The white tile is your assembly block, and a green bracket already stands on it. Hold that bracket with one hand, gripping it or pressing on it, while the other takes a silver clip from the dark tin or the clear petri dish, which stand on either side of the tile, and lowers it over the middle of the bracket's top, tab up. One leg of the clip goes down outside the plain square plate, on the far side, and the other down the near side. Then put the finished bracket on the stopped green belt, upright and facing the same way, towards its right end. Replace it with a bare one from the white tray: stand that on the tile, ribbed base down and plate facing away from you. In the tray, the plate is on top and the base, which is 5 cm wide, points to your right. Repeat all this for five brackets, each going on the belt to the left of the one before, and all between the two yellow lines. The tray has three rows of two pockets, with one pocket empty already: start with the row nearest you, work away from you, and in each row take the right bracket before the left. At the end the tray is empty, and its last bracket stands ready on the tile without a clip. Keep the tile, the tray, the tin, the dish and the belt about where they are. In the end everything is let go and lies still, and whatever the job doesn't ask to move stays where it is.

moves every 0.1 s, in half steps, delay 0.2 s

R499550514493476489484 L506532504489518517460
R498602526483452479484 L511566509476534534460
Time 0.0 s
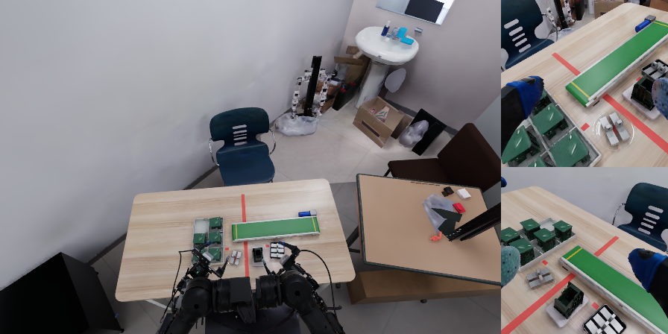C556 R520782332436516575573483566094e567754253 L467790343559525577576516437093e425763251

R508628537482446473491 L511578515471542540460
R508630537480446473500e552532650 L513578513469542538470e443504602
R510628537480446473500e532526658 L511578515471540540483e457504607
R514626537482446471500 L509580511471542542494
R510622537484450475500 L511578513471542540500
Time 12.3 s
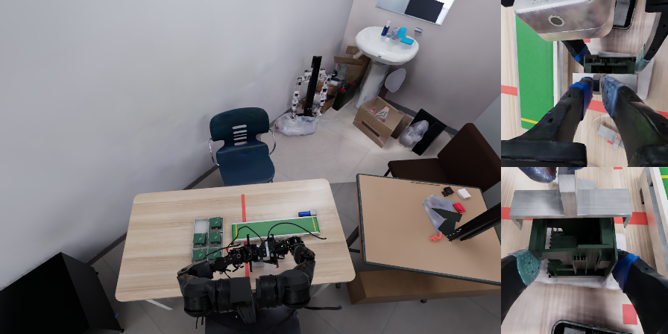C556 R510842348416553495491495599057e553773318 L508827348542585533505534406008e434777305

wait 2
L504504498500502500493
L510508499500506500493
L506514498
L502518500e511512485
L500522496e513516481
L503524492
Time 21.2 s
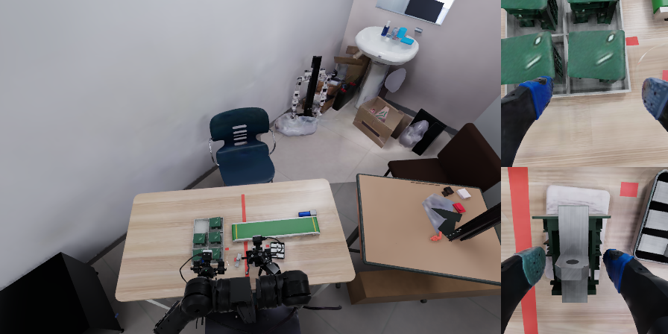C556 R505839343501595532599495512050e544785291 L449833344505572569600500493076e423770261

R502460506
R503420508
R538420539
R570442563e519494509
R608474571e526492508
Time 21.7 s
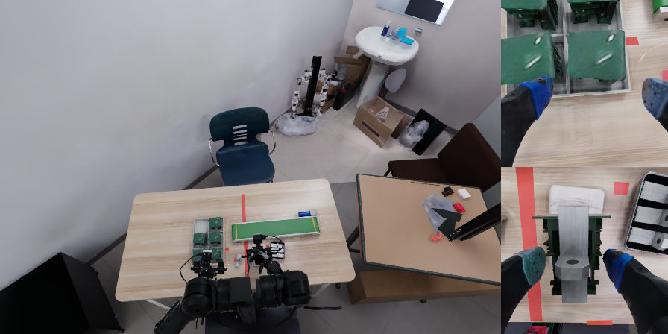C556 R507828345499595532599496513050e547784292 L449833344505572569600500493076e423770261

R613490572
R618500568
R621496578
R619496576
R621498574
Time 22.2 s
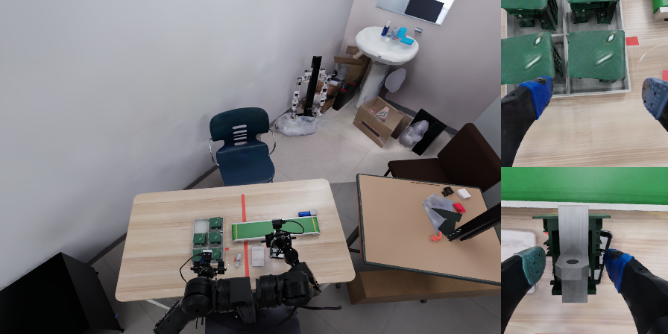C556 R534825362500595533599496513050e555780299 L449833344505572569600500493076e423770261

R621498572
R619498572
R606510559
R591518546
R561534518
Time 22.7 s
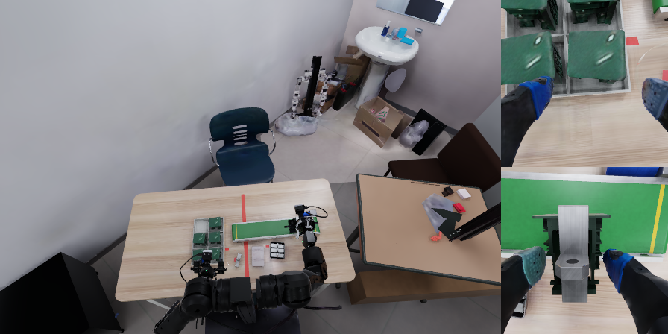C556 R563825381500594534599495513050e561773311 L449833344505572569600500493076e423770261

R538540505
R516526497
R502506500
R500496506
R498496506
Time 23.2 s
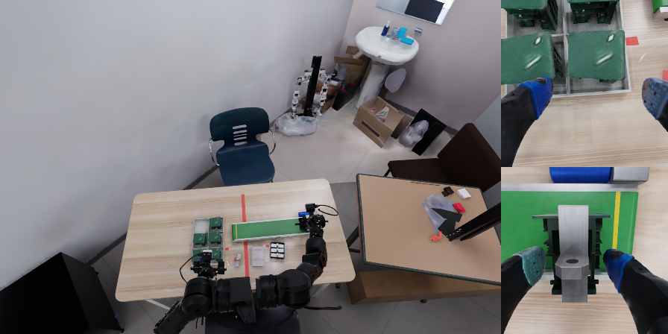C556 R572832382501595533599495511050e560768319 L449833344505572569600500493076e423770261

R498496504
R498496504
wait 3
R500504502 L503518508
R500510502 L505534516
R500514500 L504544526
R502516496498498500490 L504546528
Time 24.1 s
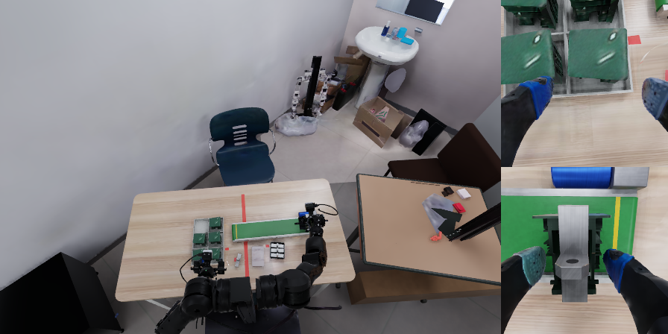C556 R572832383501594534599495511050e559767320 L449836345505572569600500493076e425772262

R500510498498498500515 L501540520
R500504500500500500515 L502544498490500497500
R500500500500500500512 L503542480486498497460
R500500500 L500500500500500500500
L500500500500500500514
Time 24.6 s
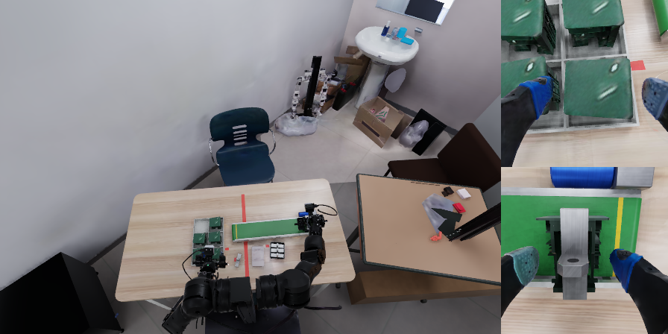C556 R572834383501594533599495512063e558766322 L449839353505568574600502492062e428776266

L496506494496498500516
R500504496 L498500498498500500513
R500504496
L496502498
L496502498
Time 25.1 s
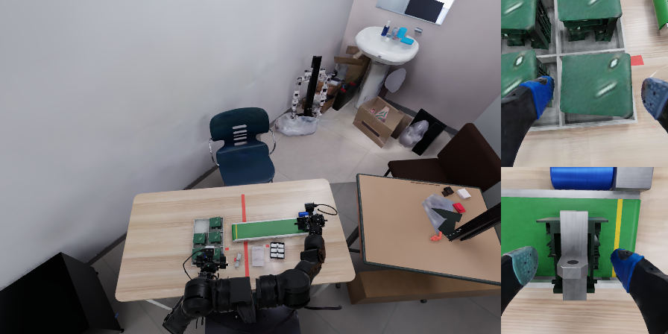C556 R572834384501594533599495512063e559767321 L450839352506568573600501491076e428777266

L496502498
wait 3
R501480492 L500504494498498500492
R501460482 L501510490496498500492
R507446480 L503514488494500500495
R507444482 L505512490494500500500
R499444482506498500500 L505512490
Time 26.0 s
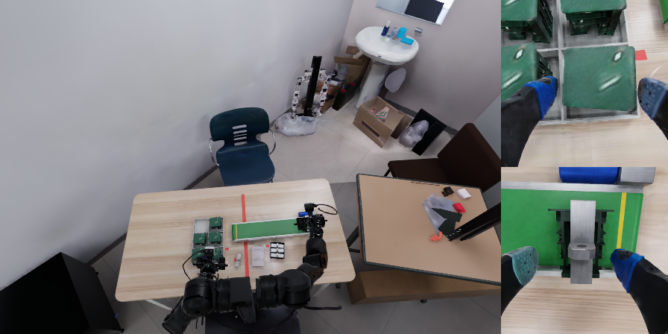C556 R571828380501595532599495513063e562768316 L449840351505570571600501492068e428776266

R499446478504496500500 L505512490496500498500
R484454473508484501519 L505510492496502498460
R464462472514472501519 L506504496498502500460
R452476467516464503510 L506502498500502500460
R448480470518462503500 L506502498500502500460
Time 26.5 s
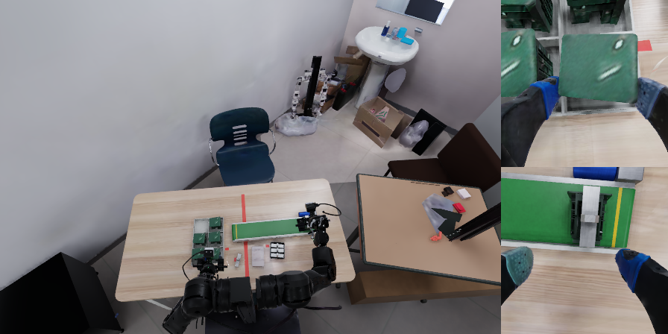C556 R568816375496593537597495523080e568770305 L448842349504572569600501493061e428776265

R448482472518462503500 L509462493500502500460
R446482470518460505500 L511422485
R448482470518460505500 L525402492514520505490
R448484470516462503500 L536404498523538510490
R446484470516462503500 L544426503531552516490
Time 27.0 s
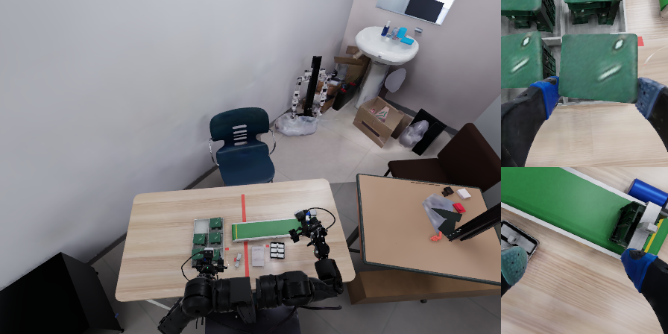C556 R555813367477586546583493555081e573769295 L450832346506572569599503488061e423771264

R448482470518462505500e527472480 L552440507537562518490
R448482468518462505500e531464484 L554458504537568520490
R448488466516460501500 L550466501537568520490
R444488466514460503500 L542472503537568520490e481486521
R444486466516462505500e518474499 L534478504537566522490
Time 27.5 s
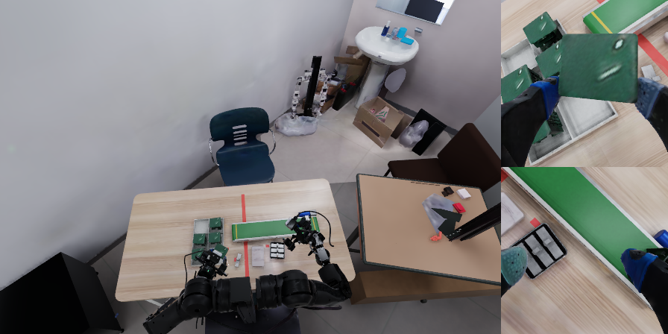C556 R543810361457577548560485578081e577764290 L464816346536552577577530443061e415763265

R446484468516462505500e522468505 L528482504537566522490
R448488464514460503500 L526482506537566522490
R446486468516460503500 L524488504535566522490
R444482470518462505500 L524488504537568522490
R444482470518462507500e509484519 L522488503537566522490
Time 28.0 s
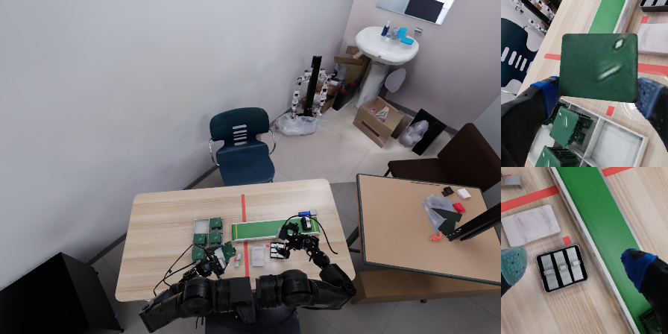C556 R530807355439569539530475592081e580760290 L473812344570541559525563426061e411761273

R442482468516460507500e510482525 L520488505535566522490
R450482473518462503500 L520490505535566522490
R446480472518462505500 L522490505535566520490
R444484468516460505500 L524490504535568520490
R442482468516460505500 L522488505535568520490
